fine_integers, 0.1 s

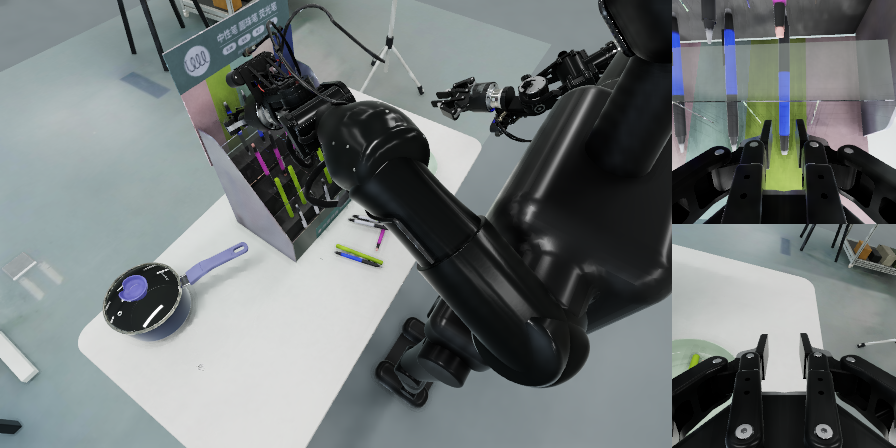R 358 -426 207, 87 -9 -49, 5 -96 27, 30. L 632 72 354, 83 -9 -55, 10 99 -2, 23. Camera 103 451 860, 32 -45 -84, -82 -58 0
35798,-42567,20736,25244,2647,14587,2982,63229,7185,35392,1014,21462,-765,2274

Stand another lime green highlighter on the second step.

35794,-42559,20732,25245,2647,14587,2978,62369,7276,36106,1025,21468,-755,2294
